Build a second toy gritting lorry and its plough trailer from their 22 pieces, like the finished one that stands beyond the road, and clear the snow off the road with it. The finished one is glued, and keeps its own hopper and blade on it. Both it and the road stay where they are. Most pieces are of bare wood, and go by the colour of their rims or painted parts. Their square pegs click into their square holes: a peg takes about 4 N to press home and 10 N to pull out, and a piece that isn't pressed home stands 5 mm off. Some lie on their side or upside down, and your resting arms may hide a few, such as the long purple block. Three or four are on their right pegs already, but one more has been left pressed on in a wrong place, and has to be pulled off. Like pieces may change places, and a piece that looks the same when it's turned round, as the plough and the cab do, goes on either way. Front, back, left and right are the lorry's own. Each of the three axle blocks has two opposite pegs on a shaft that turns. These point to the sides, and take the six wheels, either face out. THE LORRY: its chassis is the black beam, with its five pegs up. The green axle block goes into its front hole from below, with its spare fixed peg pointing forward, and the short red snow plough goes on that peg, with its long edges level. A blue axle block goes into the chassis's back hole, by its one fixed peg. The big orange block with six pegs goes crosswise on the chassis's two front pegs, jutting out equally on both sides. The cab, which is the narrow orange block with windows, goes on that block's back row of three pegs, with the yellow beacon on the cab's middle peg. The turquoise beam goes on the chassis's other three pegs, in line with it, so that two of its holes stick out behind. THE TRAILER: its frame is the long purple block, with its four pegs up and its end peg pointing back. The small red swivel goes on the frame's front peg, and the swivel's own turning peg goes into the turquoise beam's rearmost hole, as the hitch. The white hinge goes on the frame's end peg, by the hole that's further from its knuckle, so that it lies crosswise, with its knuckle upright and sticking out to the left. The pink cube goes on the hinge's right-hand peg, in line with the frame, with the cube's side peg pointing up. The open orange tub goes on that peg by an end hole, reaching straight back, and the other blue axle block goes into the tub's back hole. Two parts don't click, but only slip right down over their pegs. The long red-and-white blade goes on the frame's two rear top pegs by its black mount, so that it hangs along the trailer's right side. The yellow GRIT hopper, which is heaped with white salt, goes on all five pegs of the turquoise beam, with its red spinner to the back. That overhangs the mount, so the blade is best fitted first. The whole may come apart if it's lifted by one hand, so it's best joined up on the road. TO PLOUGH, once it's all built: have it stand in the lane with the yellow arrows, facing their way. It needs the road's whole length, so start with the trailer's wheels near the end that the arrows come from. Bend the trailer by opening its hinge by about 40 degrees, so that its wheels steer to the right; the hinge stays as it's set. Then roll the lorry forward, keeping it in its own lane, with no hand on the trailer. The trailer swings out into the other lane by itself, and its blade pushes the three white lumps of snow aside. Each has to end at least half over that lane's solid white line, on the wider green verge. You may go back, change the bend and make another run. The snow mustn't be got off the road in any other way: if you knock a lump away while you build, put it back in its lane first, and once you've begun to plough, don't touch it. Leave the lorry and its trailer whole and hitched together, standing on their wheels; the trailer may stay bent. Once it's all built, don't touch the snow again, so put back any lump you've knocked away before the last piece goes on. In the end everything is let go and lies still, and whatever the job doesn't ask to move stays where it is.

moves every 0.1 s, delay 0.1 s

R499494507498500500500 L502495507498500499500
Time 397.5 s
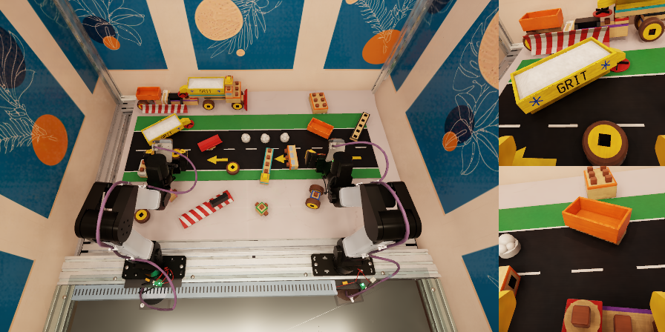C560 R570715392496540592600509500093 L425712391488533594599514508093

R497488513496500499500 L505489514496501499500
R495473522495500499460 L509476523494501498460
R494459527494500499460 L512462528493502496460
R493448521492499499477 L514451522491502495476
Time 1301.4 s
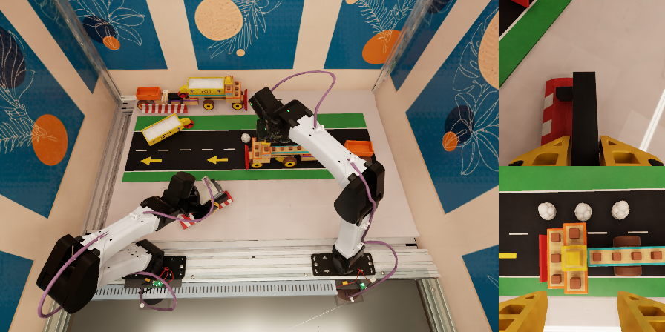C560 R522684388500587550600502497046 L473718342559573535554497416015

R531480512511503510500 L513458506499494493490
R530480511513503511500 L516459506497491492490
R531487509512502510500 L518458506497490491490
R534487509512503509500 L522453508496488488490
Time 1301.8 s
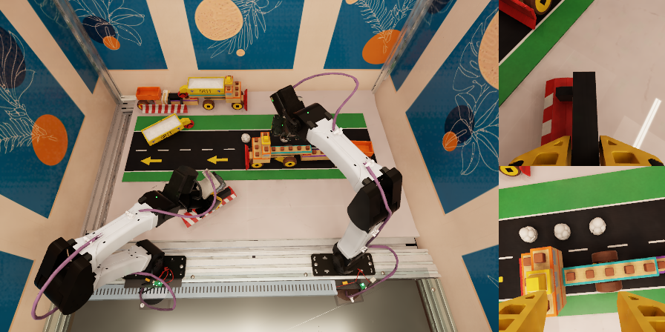C560 R534681392499581558599509489046 L477708343561570536558491419015

R532486509513502509500 L524452508495486487490
R523486506512500508500 L520458508495487488490
R521486504511499507500 L521456507494486487490
R519485503511499507500 L521454506493485486490
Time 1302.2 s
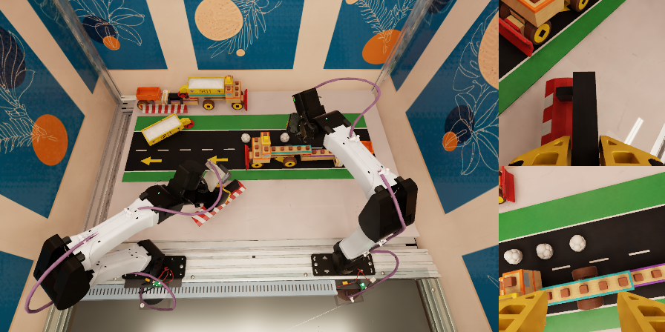C560 R545680395500576565597514483046 L484699344565566538565479427015

R515488501509499506500 L519458505495488488490
R512488499509498505500 L520454504495488486490
R509488499508497504500 L520453503493486485490
R507490497507497504500 L517457503494488487490
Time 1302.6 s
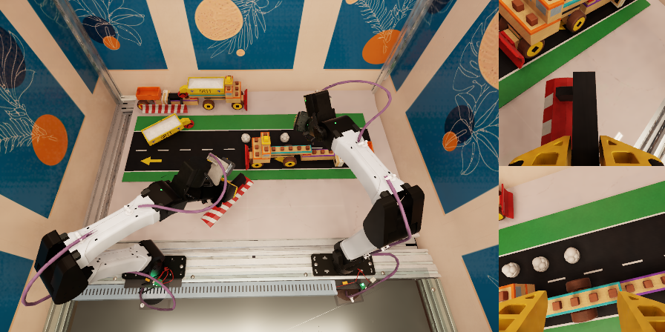C560 R550680396500572570597518481046 L491690343567562540569466436015

R505490497506497504500 L519453502494488485490
R503491496505497503500 L519451501493487484490
R501491496504496503500 L516458500495490487490
R501491496504496503500 L515455499495490485490
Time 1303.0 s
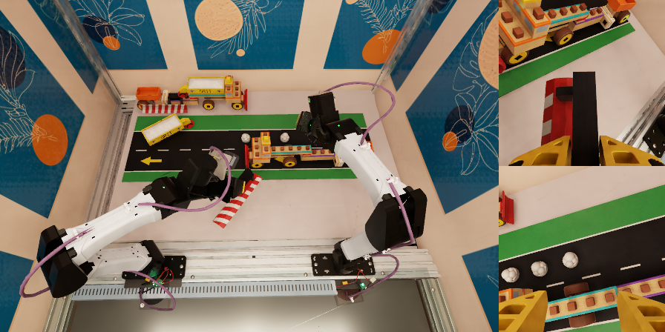C560 R552679397500570571596519481046 L498680342571557541569452446015

R501492495504496503500 L514454499493489485490
R501492495503497502500 L516452497493489484490
R501492495503497502500 L516450497494490484490
R494489490502496505500 L511458498495491486490
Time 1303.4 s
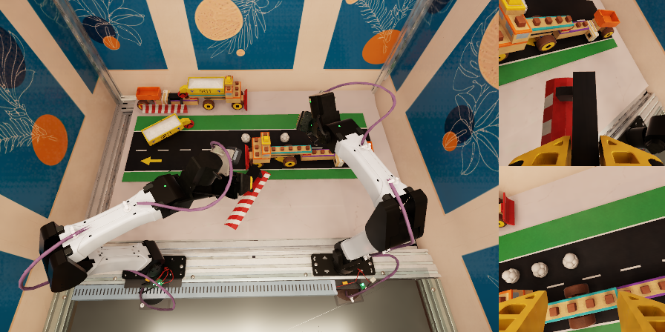C560 R552679397500570572596520481046 L503671340574553541567440456015

R488486486502495508500 L507464500496492489490
R478481477500494513540 L503471502498493492490
R471476469498493517540 L502474502500495493490
R466475461496493519526 L500476502502496494490
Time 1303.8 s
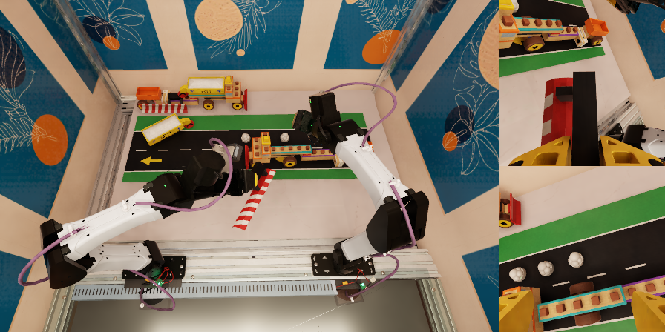C560 R548677394494569572595526483086 L505668339575551542565433464015

R466472458494493520507 L500476502503497495490
R471475461494494519500 L500476502504498495490
R474476459493495519500 L500476503504498496490
R475478456491495519500 L500476503504499496490
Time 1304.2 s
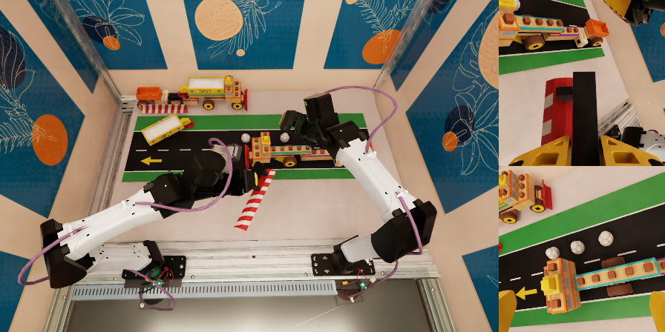C560 R538671386480570568591539486092 L505668339575551542565432466015

R476479455491494518500 L500476503504499496490
R477477453490494518500 L500477503504499495490
R479477450489494518500 L500477502504499495490
R481478452489494517500 L501477502504499495490
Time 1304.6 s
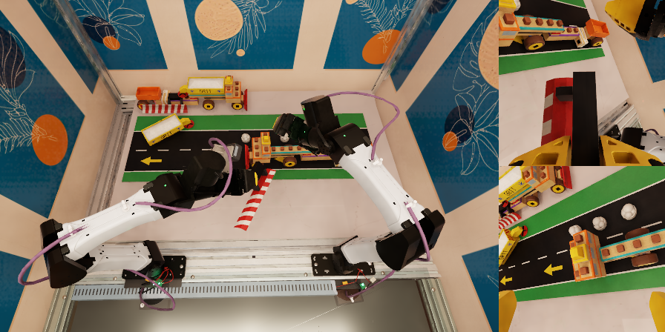C560 R531666375468572562585551485092 L505667339575551542565432466015

R483479449488494517500 L500477503504499496490
R484479447487495517500 L500477503504499496490
R486481448487495516500 L500477503504499496490
R489480446486495515500 L501477502504499495490
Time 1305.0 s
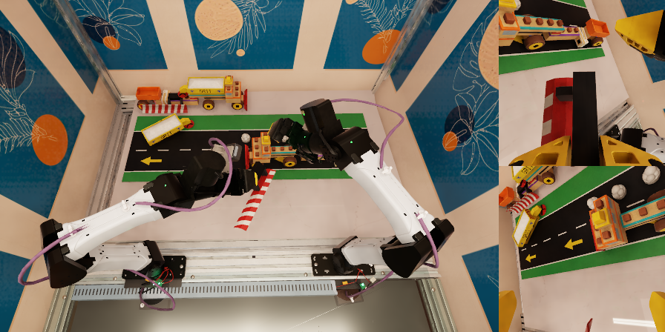C560 R525661364456572554578560483092 L505668339575551542565432466015

R491481445485495515500 L501476502505499495490
R493483449486495513500 L500479502504499496490
R495486452486495512500 L500482502504499496490
R497489457487495511500 L500482502504499496490
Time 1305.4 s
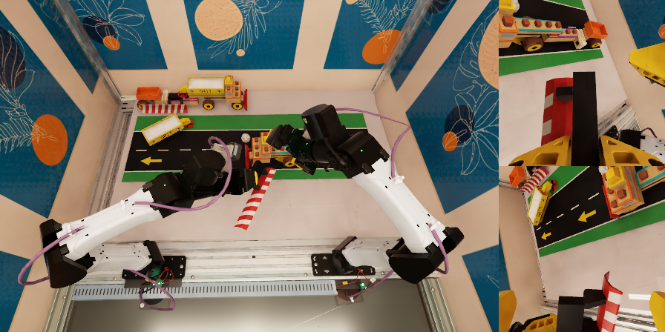C560 R521656352447572545571566477092 L505666339575550543565432466015

R497491462489495509500 L500482502504499496490
R495496471491496508500 L500482502504499496490
R494499478494496506500 L500482502504499496490
R494501484495496506500 L500483502503499497490
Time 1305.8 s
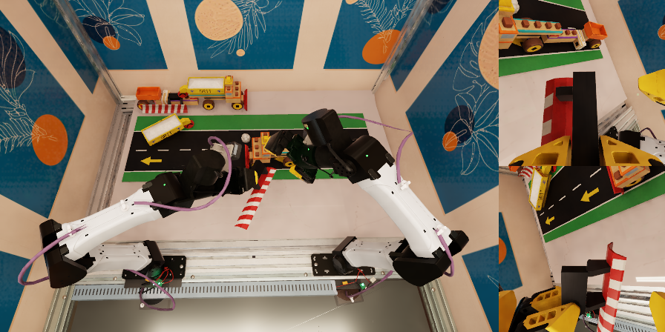C560 R519656346443572539568568473092 L505665339575549544565432466015

R496502486496496505500 L500487501503500497490
R495504489497497504500 L500491500
R494504491498497504500 L499496499
R492504493499497504500 L499496499
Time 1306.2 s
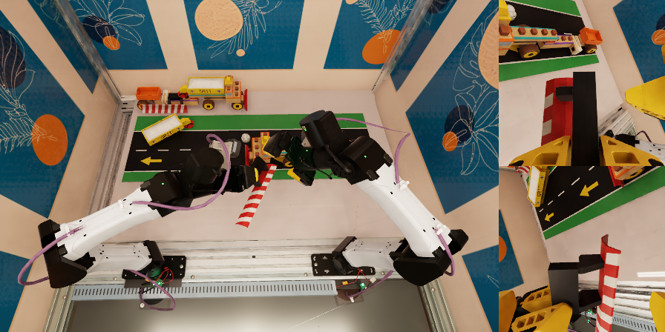C560 R518657345443573537568568472092 L505663340576548545564431465015

R494504495499497504500 L499496499
R495503495500497504500 L499496499
R496502495500497504500 L499496499
R497501495499497504500 L499496499
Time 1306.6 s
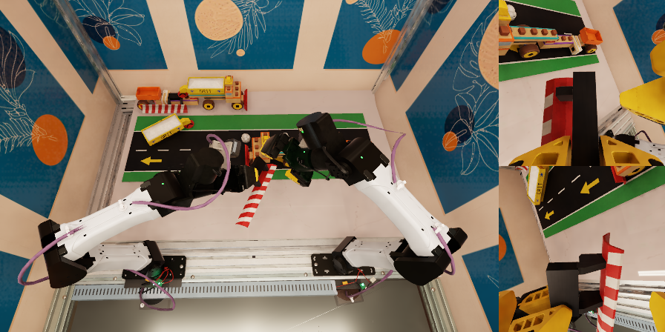C560 R517658346442573537568568472092 L505663340576548545564431465015

R497500494499497503500 L499496499
R498500493499497503500 L500497499
R498500494499497503500 L500498500
R498500494499497503500
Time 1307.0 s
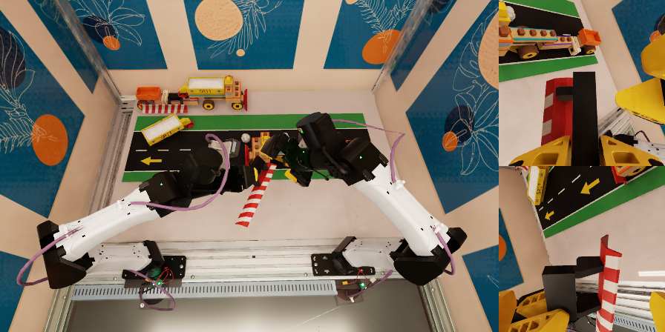C560 R517658346442573537568568472092 L505662340576547545563431465015

R498500493499497503500
R498500493499497503500
R498500493499497503500
R498500494499497503500
R498500493499497503500
R498500494499497503500
R498499494499497503500
R498499494499497503500
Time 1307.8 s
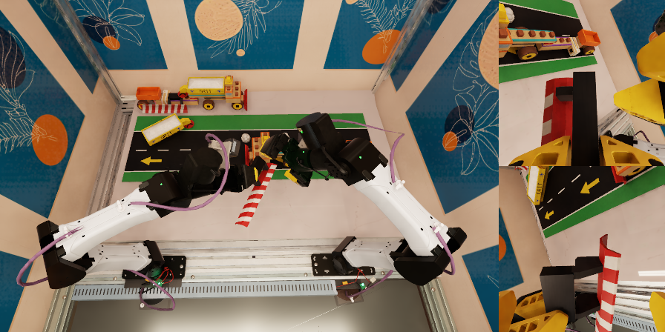C560 R517658346442573536568568472092 L505662340576546545563431464015

R498499494500498503500
R498499494500498503500
R498499494500498503500
R499499494500498503500 L500502499
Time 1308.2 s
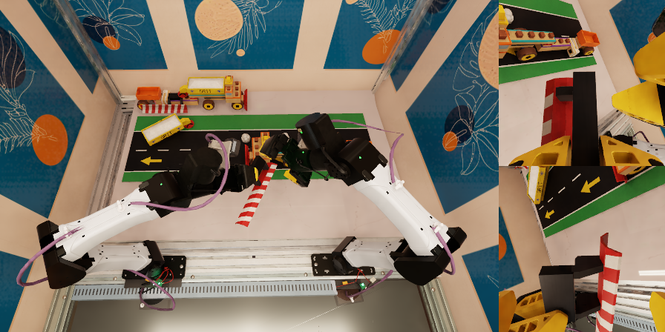C560 R517659345442573536567568472092 L505661340577546545563431464015

R500499494500498503500 L500502499
R500498495500498503500 L500502500
R499497495500498503500 L500502500
R499497495500498503500 L500502500
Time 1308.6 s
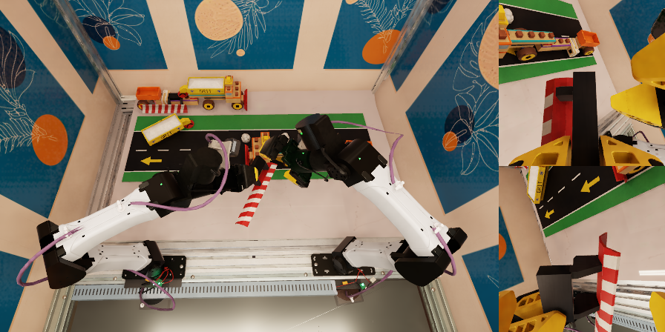C560 R516659345441572536567569472092 L505661340577546545563431464015

R500497495500498502500
R500497495499498502500 L500502499
R500497495499498502500 L500502499
R500497495499498502500 L500502500
R500497495500498502500 L500502500
R500497495500498502500 L500502499
R501497496 L500502500
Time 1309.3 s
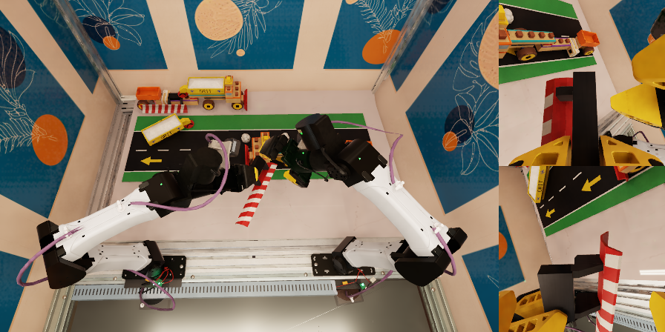C560 R516659345441572536567569472092 L505661340577546545563431464015

R501498496 L500502499
R498498497500498504500
R496499499500497505500 L500502499
R495501500500497505500 L500502499
R495501500501498504500 L500502500
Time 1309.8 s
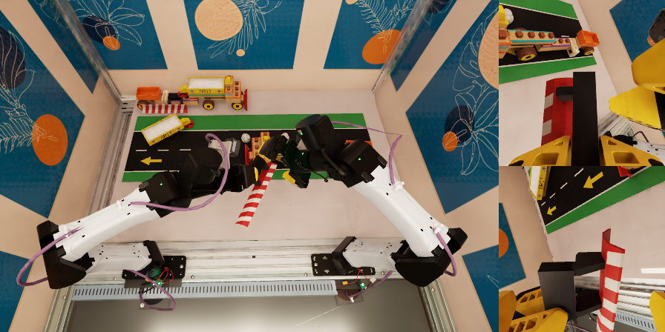C560 R515659344438571534566570473092 L505661340577546545563431464015

R495501501501499503500 L500502500
R495501502
R495502503 L500502500
R494504503
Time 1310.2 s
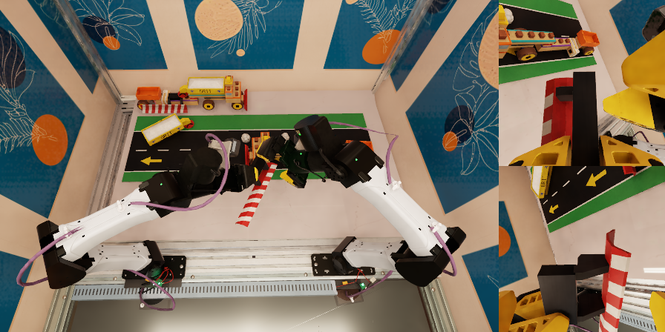C560 R514660345437570535565571474092 L505661340577546545563431464015

R494506503 L500502500
R493506503 L500502500
R493506503
R493506503
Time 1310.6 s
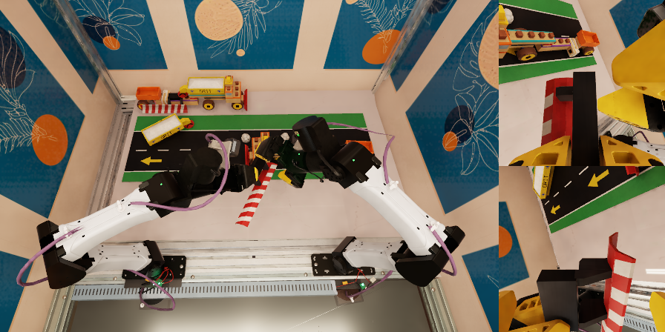C560 R513661346437569535564572474092 L505661340577546545563431464015

R495506503
R496507503
R497506503
R497506502
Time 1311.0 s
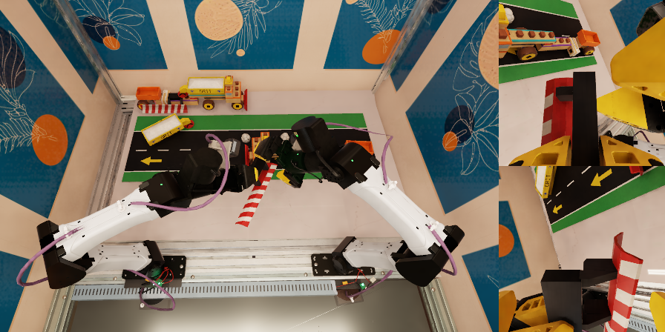C560 R512661346436568535564573474092 L505662340576546545563431464015

R498506502
R498506502
R498506502
R498506502
R498506502
R498505502
R498504502
R499503501
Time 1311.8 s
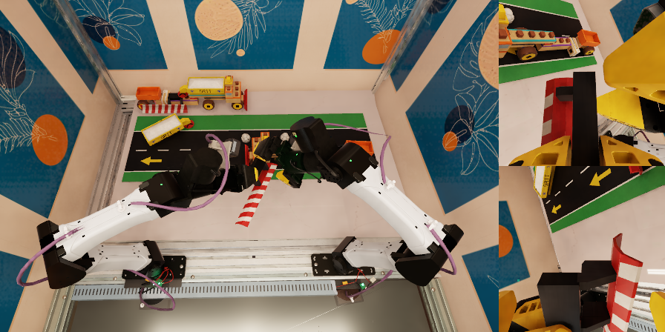C560 R512662346436569535564572474092 L505662340576546545563431464015

R499502501
hold
R500501501500500500460
R500501501500500500460
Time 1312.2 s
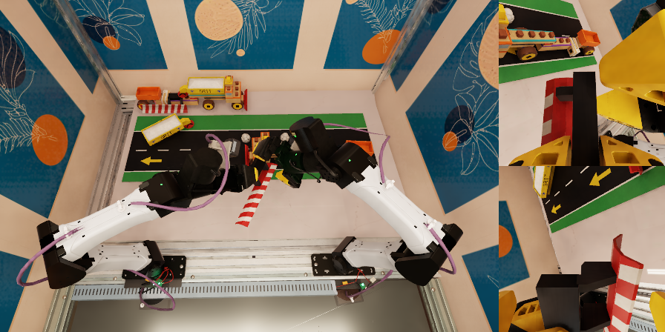C560 R511662346436569535564572474073 L505662340576546545563431464015

R500501500500500500460
R500501500500500500460
R500501500500500499460
R500501500500500499477
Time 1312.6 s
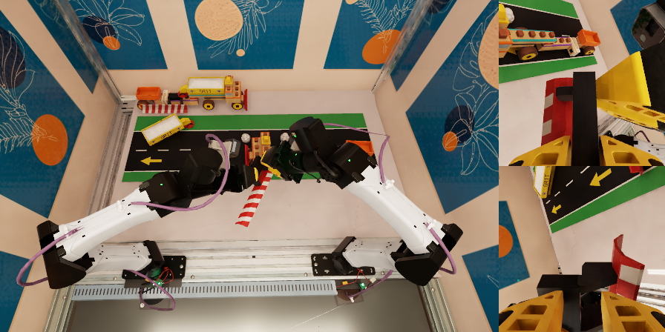C560 R511662347436569535564572474005 L505662340576546545563431464015

hold
hold
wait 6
R500500500499500500540
R500500500499500500540 L500499499500499499490
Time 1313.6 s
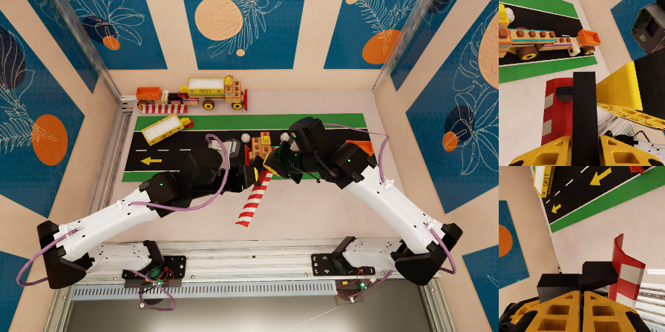C560 R511663346436569534564572474015 L505662340576546545563431464015

R507494497500500500540
R513487494500500500540
R527482495500504500540 L501498498
R539476497501507501526 L501499498
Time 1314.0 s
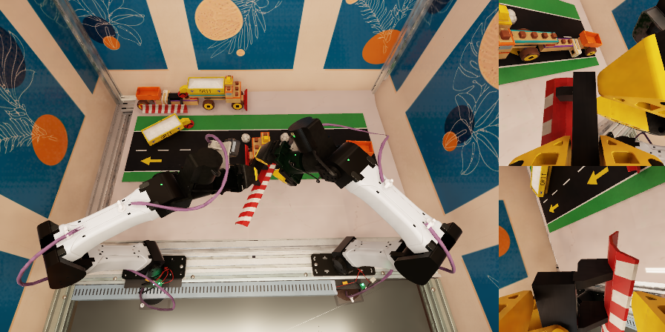C560 R513662346438570534565571472082 L505662340576546546563431464015

R549477498502511501510
R552479495502512501500
R544483492501510501500
R543486491501511501500
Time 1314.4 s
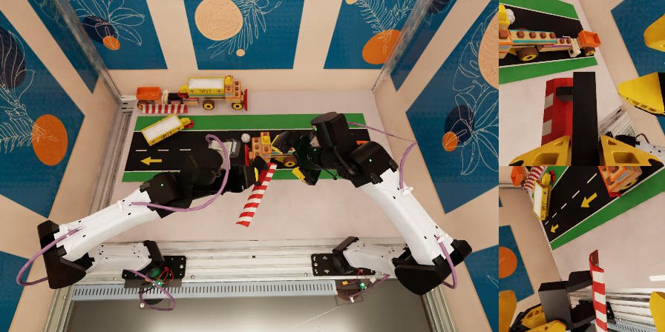C560 R527658349444570545559571463092 L505662340576546546563431464015

R544488490501512501500
R542488487501512501500
R538489485501511501500
R528492484500507501500 L499498500
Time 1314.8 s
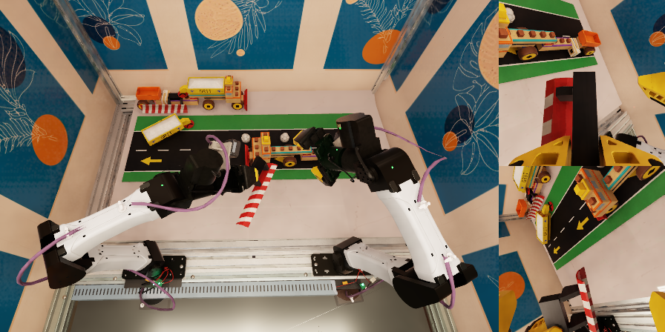C560 R540656349452570553553572454092 L505662340576546545563431465015

R522493486500505500500
R514493487501502501500
R509492487
R506491488
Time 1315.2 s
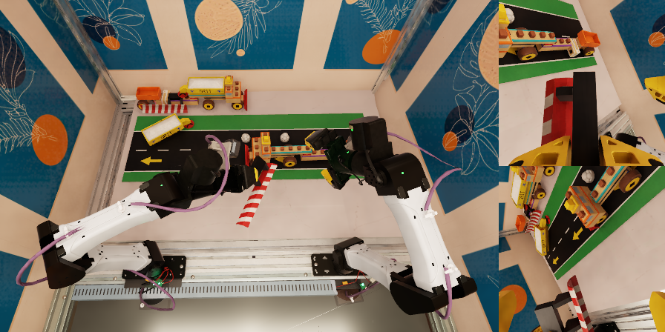C560 R545656348456571555550571450092 L505662340576546546563431465015

R504492488502499501500
R502492489
R502492489
R495491490502495501500
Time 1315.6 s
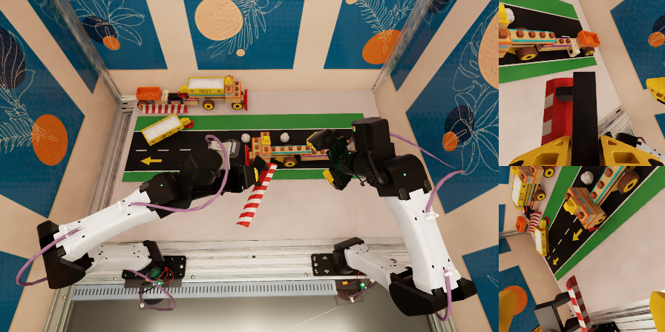C560 R546656348456571555550570449092 L505662340576546546563431465015

R487490490502491501500
R474490490502486501500
R466491491501483500500
R460492490501480500500
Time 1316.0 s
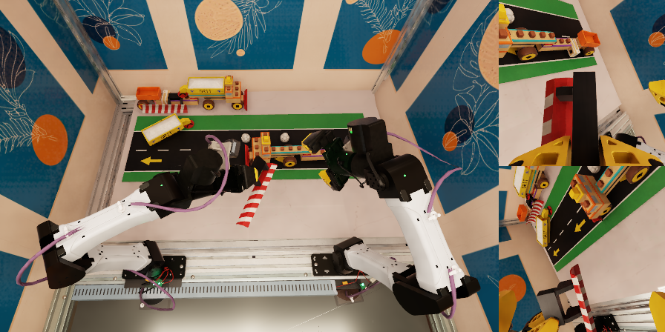C560 R539654345449570550555571456092 L505662340576546546563431465015

R459493491501481499500
R470492493502486500500
R474490493504488501500
R478488494505490502500
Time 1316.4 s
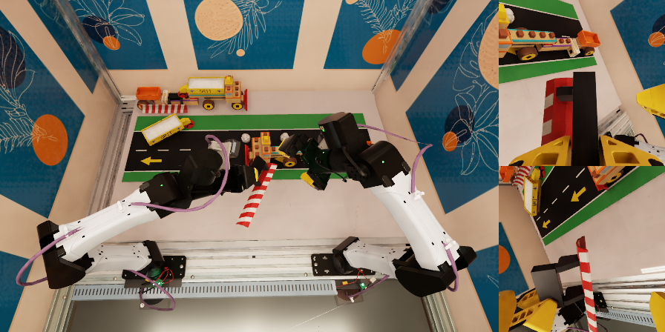C560 R527656343444574537564567463092 L505662340576546546563431465015

R478489495505490502500
R482493501505493502500
R487496504505496502500
R489496505505497503500
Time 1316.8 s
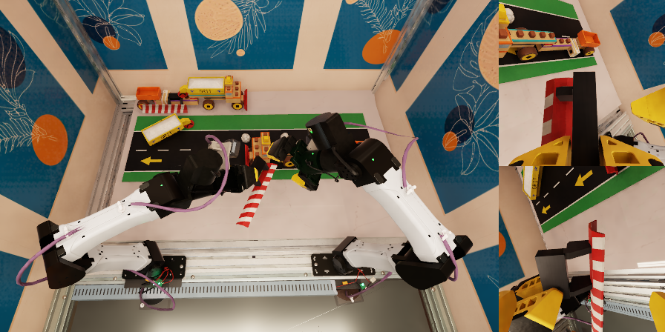C560 R520656342441574533567568469092 L505662340576546546563431465015

R491499504504498502500
R492503505503499501500
R493505505
R494506506
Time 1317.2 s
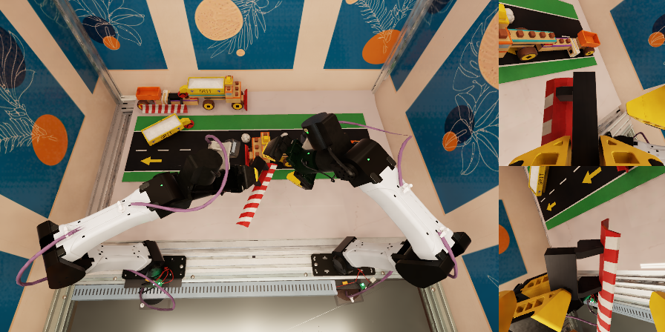C560 R517657342439572533567569472092 L505662340576546546563431465015

R496504506
R497503505
R498501505
R499501504
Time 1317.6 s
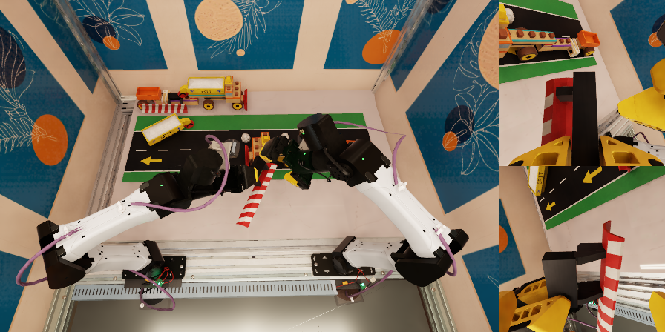C560 R516658343439572533567569473092 L505662340576546546563431465015

R500501503
R501501503
R501501503
R501501503
R501501503
R501501502
R501501502
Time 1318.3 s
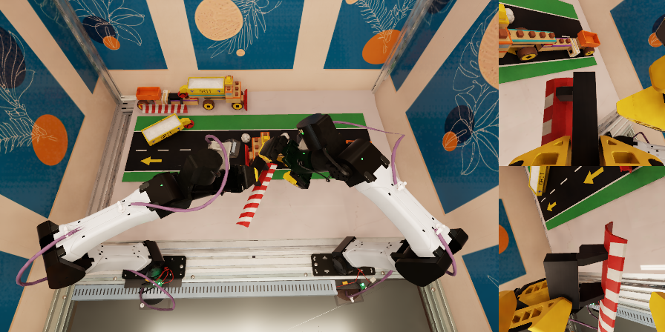C560 R516658343439572533567569473092 L505662340576546546563431465015

R501500502
R501499502
R501499502
hold
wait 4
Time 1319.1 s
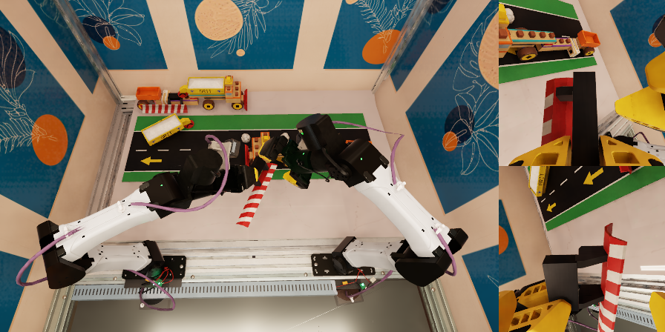C560 R516658344439572533567569473092 L505662340576546546563431465015

hold
hold
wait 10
R499501501501499502500
R498503503501498503500
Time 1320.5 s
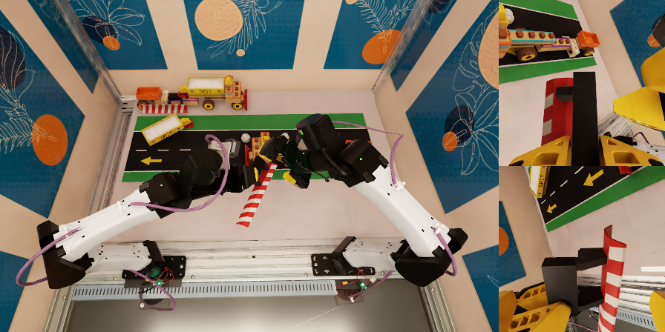C560 R516658344439571534566570473092 L505662340576546546563431464015

R496504503501498503500
R495501504
R493500502501497502500
R492501502501497502500
